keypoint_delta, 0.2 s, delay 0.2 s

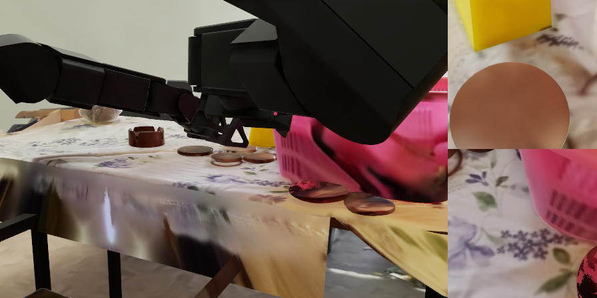R 49 136 790, 26 65 72, 94 0 -34, 99. L 14 217 1108, 65 56 51, 62 -2 -78, 99. Camera 250, 0 21 98, 100 0 0

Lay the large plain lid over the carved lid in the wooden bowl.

R500500500496500502504500499 L510513506496503501501504494
